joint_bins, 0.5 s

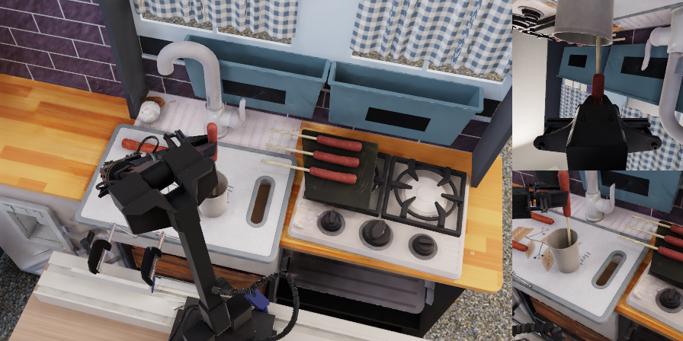R joints 51 11 38 -78 87 -46, 273 87 153, 67 -71 -20, 71 70 -11, 11. Camera -223 -94 878, 54 11 -84, 22 -98 1

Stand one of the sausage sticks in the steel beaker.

126 140 129 126 124 140 29
